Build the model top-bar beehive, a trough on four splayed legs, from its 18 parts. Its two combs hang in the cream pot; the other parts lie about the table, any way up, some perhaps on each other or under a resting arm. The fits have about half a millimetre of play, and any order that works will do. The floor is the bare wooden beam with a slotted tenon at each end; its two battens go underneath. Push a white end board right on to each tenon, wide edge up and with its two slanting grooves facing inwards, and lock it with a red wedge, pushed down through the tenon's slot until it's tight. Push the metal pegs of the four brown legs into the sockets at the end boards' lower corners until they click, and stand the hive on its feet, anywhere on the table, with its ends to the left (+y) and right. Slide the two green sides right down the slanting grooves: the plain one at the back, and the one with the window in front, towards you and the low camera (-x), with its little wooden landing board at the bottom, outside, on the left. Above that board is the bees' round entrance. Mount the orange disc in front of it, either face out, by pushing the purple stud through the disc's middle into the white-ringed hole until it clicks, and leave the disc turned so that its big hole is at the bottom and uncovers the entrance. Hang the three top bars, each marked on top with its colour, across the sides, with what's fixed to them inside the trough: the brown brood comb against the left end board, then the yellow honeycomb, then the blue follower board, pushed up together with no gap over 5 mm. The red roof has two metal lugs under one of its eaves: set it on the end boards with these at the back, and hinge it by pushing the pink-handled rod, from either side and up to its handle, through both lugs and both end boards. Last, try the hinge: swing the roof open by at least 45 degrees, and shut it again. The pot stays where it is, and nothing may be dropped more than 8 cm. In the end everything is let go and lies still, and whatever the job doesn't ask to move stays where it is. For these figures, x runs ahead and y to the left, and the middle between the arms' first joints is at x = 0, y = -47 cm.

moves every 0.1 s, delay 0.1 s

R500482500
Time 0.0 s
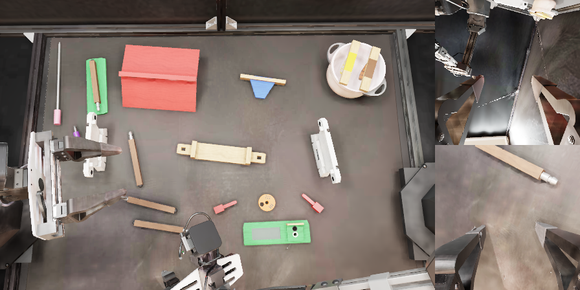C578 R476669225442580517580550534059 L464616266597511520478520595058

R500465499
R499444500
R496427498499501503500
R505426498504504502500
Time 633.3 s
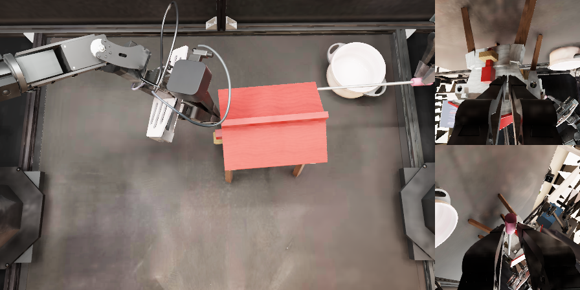C578 R588634309453561437504430429012 L499637292574565480526500597000

R501504499
R501504499
R501503499
R500502499
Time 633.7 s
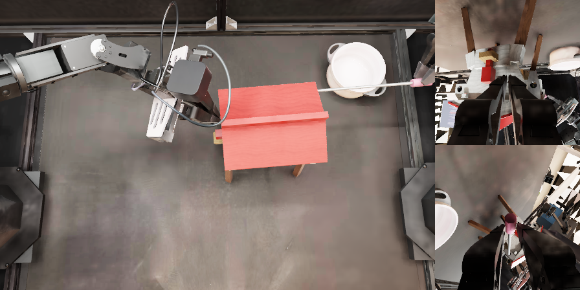C578 R588635309454561436504429429012 L499637292574565480526500597000

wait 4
R499500499
R497500498
R497500499
R498500499
R500499500
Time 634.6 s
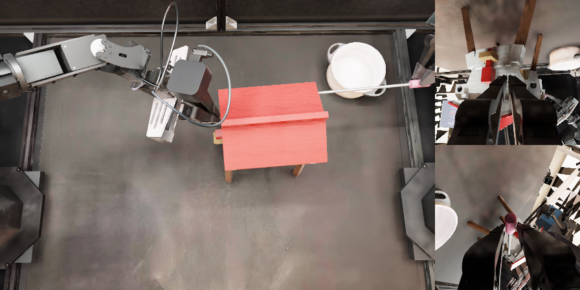C578 R588635309455561435505429429012 L499637292574565480526500597000

R500499500
hold
R498499499
R498499499
R497499499
R496500499
R496500500
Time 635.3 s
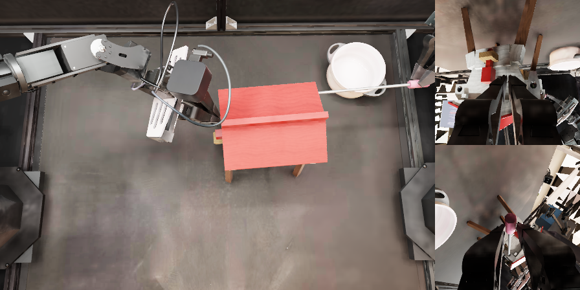C578 R587635308454561435505429430012 L499637292574565480526500597000

R494499500
R493499500
R492500500
R492500499
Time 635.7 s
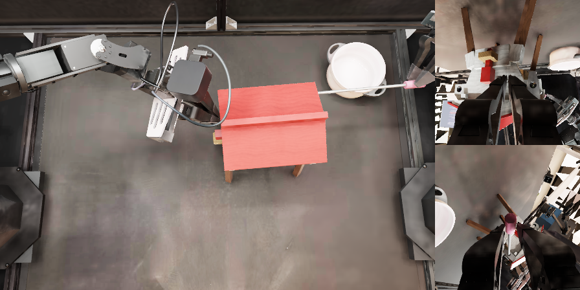C578 R585635308454561435505429430012 L499637292574565480526500597000

R492500500
R493500500
R492500499
R492499500
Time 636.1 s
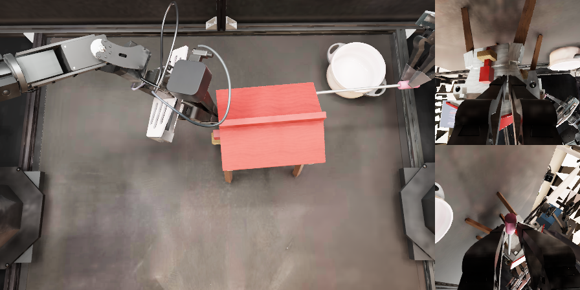C578 R582635308454561435505429430012 L499637292574565480526500597000

R492500499
R492499500
R492500499
R492499500
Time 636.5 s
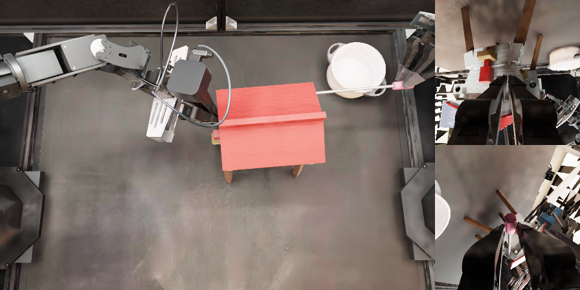C578 R579635308454561435505429430012 L499637292574565480526500597000

R492500500
R491500500
R492500500
R491500500
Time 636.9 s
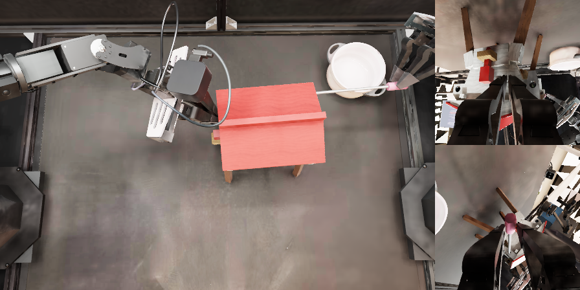C578 R577635307454561435505429430012 L499637292574565480526500597000

R491500500
R492500500
R491500501
R491499500
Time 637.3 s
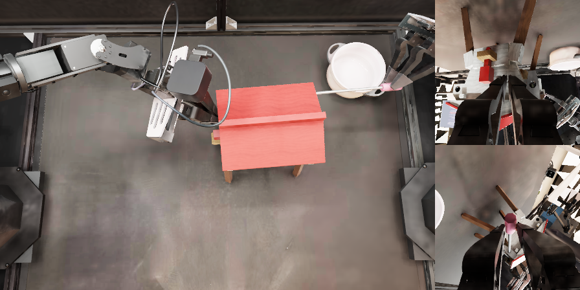C578 R574635307454561435505429430012 L499637292574565480526500597000

R491499500
R491500501
R490499501
R491499501
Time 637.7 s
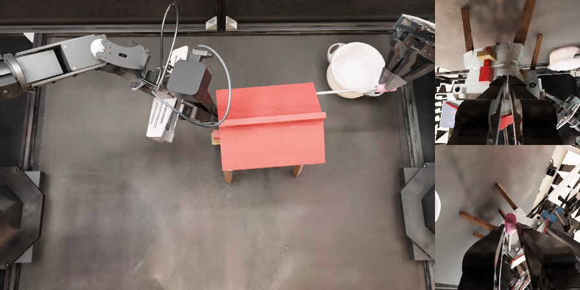C578 R572635307454561435504429430012 L499637292574565480526500597000

R491499502
R491499502
R491499502
R490499502
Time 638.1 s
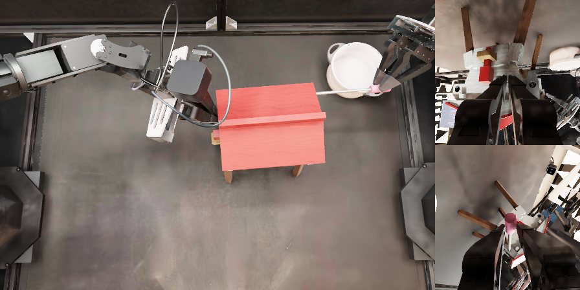C578 R569635306454561435504429430012 L499637292574565480526500597000

R490499502
R491499502
R491499502
R490499502
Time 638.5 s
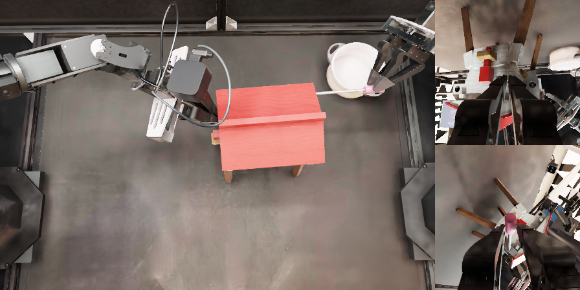C578 R567635306454561435504429430012 L499637292574565480526500597000

R490499502
R490499502
R490499502
R490498502
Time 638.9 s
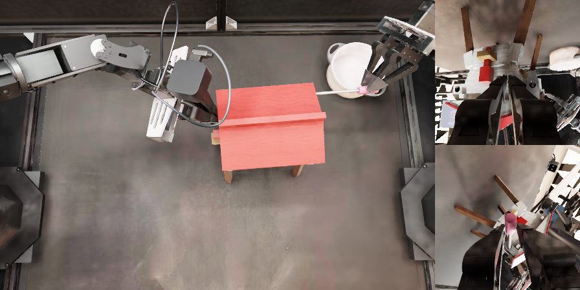C578 R564635306454561435504429430012 L499637292574565480526500597000

R490499503
R490499502
R491499502
R490499502
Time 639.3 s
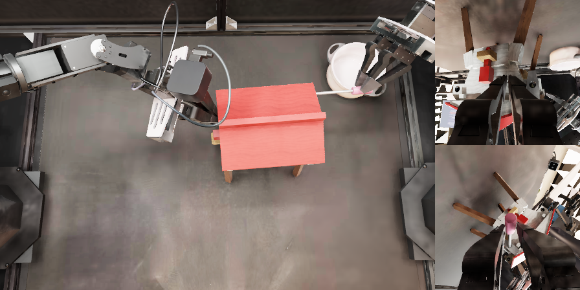C578 R561635306454561435504429430012 L499637292574565480526500597000

R490498502
R490499502
R490499502
R490498502
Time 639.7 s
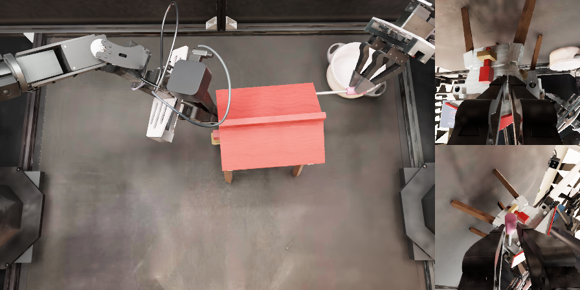C578 R558635306455561435504429430012 L499637292574565480526500597000

R490499502
R490498502
R489498502
R490499502
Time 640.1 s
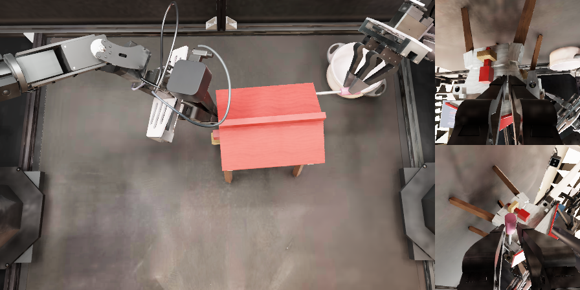C578 R556635305455561435504429430012 L499637292574565480526500597000

R490498502
R490498501
R490498502
R492499502
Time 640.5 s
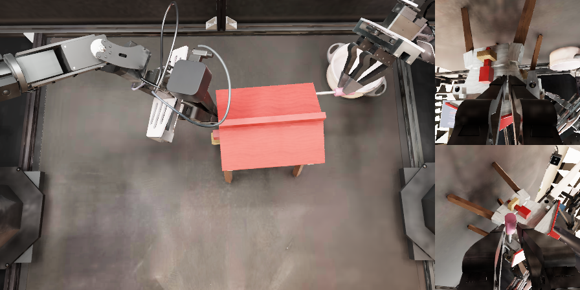C578 R553635305455561435504429430012 L499637292574565480526500597000

R494498502
R496499503
R497499502
R497498502
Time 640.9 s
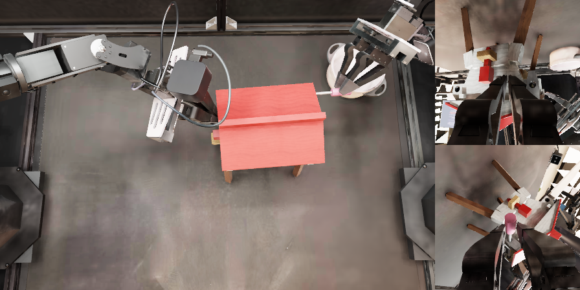C578 R552635305455561435504429430012 L499637292574565480526500597000

R498498503
R498499502
R499499502
hold
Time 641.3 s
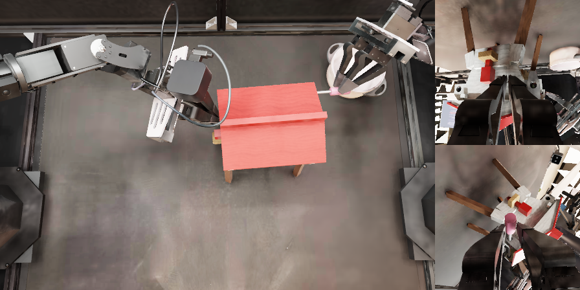C578 R552635306455561435505429430012 L499637292574565480526500597000

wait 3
R497499500
R494499500500499500490
R495499500
R497499499
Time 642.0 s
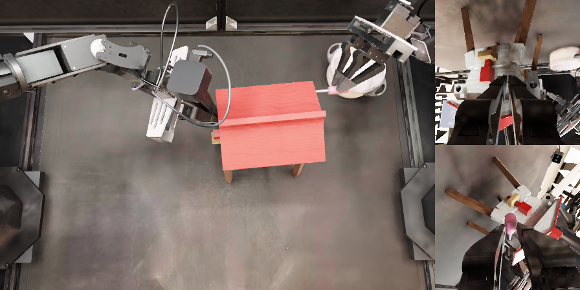C578 R550635306455561435505429430012 L499637292574565480526500597000

hold
R499500500
R498500499
R497500499
R497499499
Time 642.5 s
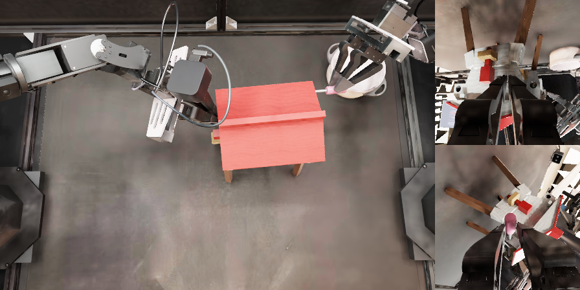C578 R550635306455561435505429430012 L499637292574565480526500597000

R496500499
R494500500
R492500499
R494500499
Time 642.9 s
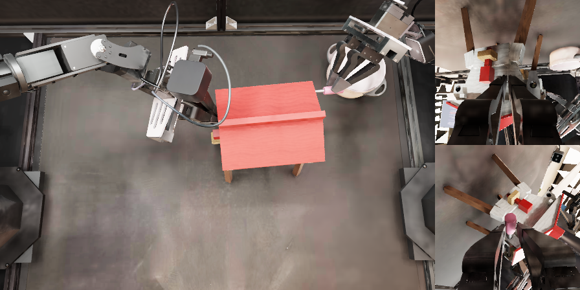C578 R548635306455561435505429430012 L499637292574565480526500597000

R494499499
R492499499
R494499499
R493500499
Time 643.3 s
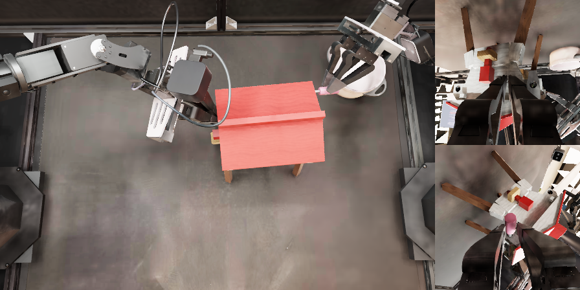C578 R546635305455561435505429430012 L499637292574565480526500597000

R493500499
R494500499
R494499500
R492499499
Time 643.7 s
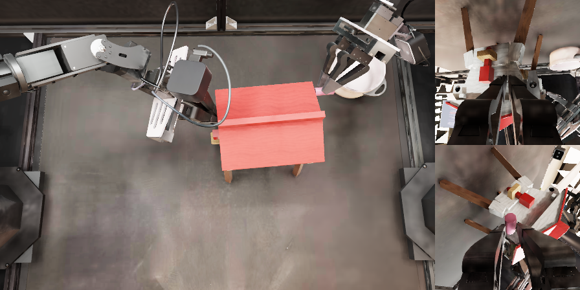C578 R544635305455561435505429430012 L499637292574565480526500597000

R494499500
R494500499
R493499499
R494499499
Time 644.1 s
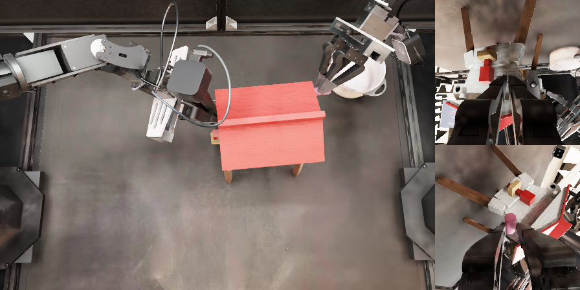C578 R542635305455561435505429430012 L499637292574565480526500597000

R496500500
R498499500
hold
hold
